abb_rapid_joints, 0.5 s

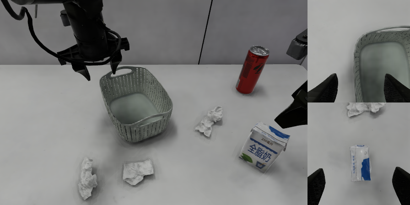R joints 2 80 -57 16 57 -52, 288 -245 186, 25 27 -93, 72 -69 -1, 77. L joints -27 115 -97 13 61 -51, 432 132 157, 30 5 -95, 35 -94 6, 53. Camera 25 3 448, 72 0 -70, 1 -100 1
T_ROB_R: MoveAbsJ [1.7,79.6,-56.5,16.4,57.3,-52.4], vmax, fine, tool0;
T_ROB_R: g_MoveTo 77.1;
T_ROB_L: MoveAbsJ [-27.4,114.9,-97.4,12.8,61.4,-51.4], vmax, fine, tool0;
T_ROB_L: g_MoveTo 53.1;

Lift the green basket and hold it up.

T_ROB_R: MoveAbsJ [1.0,88.6,-44.8,24.0,38.7,-65.2], vmax, fine, tool0;
T_ROB_R: g_MoveTo 76.5;
T_ROB_L: MoveAbsJ [-24.2,122.8,-92.6,11.7,50.2,-50.6], vmax, fine, tool0;
T_ROB_L: g_MoveTo 46.4;
